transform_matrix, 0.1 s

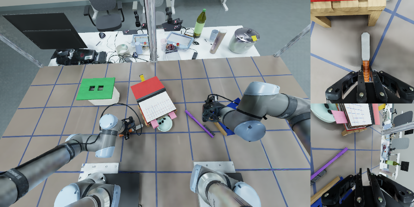R 448 -325 210, 67 3 -74, 74 3 67, 21. L 325 201 16, 2 -3 -100, -91 -41 0, 21. Camera 181 -34 810, 42 3 -91, -2 -100 -5
right matrix: -0.042 0.740 0.671 0.448 0.999 0.029 0.031 -0.325 0.004 0.672 -0.741 0.210; gripper: 0.021
left matrix: 0.414 -0.910 0.020 0.325 -0.909 -0.414 -0.034 0.201 0.039 -0.004 -0.999 0.016; gripper: 0.021

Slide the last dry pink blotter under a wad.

right matrix: -0.043 0.741 0.670 0.449 0.999 0.030 0.032 -0.326 0.003 0.670 -0.742 0.210
left matrix: 0.414 -0.910 0.018 0.325 -0.909 -0.415 -0.034 0.201 0.038 -0.003 -0.999 0.015; gripper: 0.005
